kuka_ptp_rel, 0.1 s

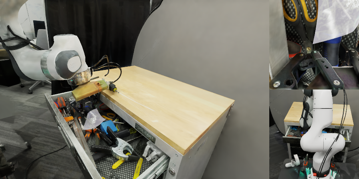R joints 8 26 5 -133 -28 170 -51, 526 156 -104, 19 0 -98, -98 -3 -19, 42. Camera 320 -367 265, 62 67 -41, 75 -65 7

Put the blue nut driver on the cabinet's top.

GRIP(42.4)
